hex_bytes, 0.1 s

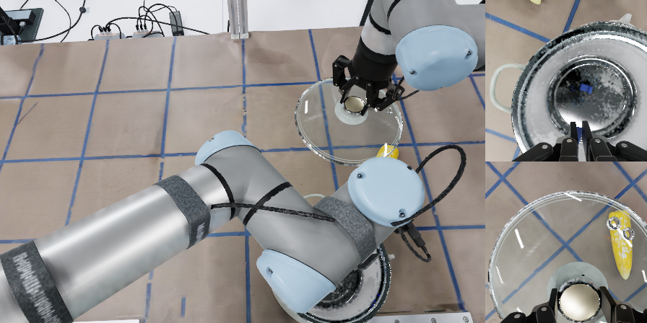R 214 562 400, 0 100 0, 76 0 -65, 47. L 137 633 118, -1 100 0, 41 0 -91, 9. Camera 808, -4 90 43, 100 5 0

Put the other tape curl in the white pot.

800800800800800800EA883585B88F80080A81EFE9
